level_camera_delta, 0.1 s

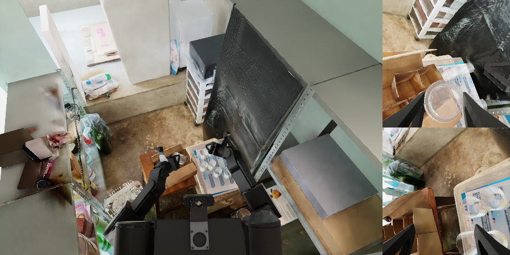R 133 1169 634, -54 62 57, 80 59 10, 67. L -66 1114 547, 41 48 77, 83 -55 -10, 42. Camera 1289, 1 84 55, 100 -2 0

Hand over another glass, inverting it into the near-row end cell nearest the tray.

R524512516504500478501 L497495497501505519490
